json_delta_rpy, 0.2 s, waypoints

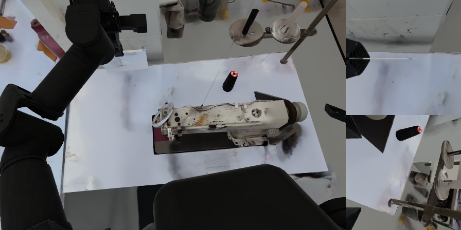R 369 -545 185, 70 40 -59, 50 -87 1, 108. L 605 209 196, 20 -1 -98, -98 -2 -20, 2. Camera 140 47 814, 31 -3 -95, -9 -100 0

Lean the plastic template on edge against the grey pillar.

{"left": {"position": {"x": 3.1, "y": -0.6, "z": 4.4}, "rotation": {"roll": 0.0, "pitch": -1.4, "yaw": 0.0}, "grip": 0.00}}
